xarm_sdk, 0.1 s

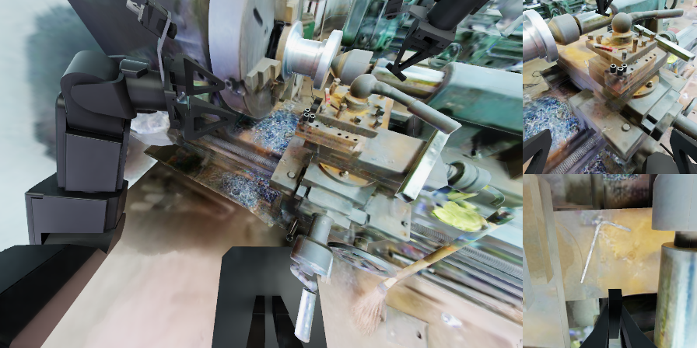R 642 -309 1174, 18 8 -98, 86 -50 12, 8. L 481 101 1198, 29 -89 -35, -95 -31 -1, 100. Base. Camera 220 26 1376, 50 2 -87, 1 -100 -1
right.set_servo_cartesian([641.7, -308.5, 1174.0, 173.1, -9.2, 61.2])
right.set_gripper_position(70)
left.set_servo_cartesian([481.2, 101.3, 1198.2, -179.1, -69.7, -73.0])
left.set_gripper_position(846)
base.move(0.0, 0.0, 0.0)

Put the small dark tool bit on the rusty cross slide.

right.set_servo_cartesian([644.5, -311.9, 1158.5, 172.2, -7.5, 60.9])
right.set_gripper_position(0)
left.set_servo_cartesian([481.3, 101.4, 1198.0, -179.1, -69.6, -73.1])
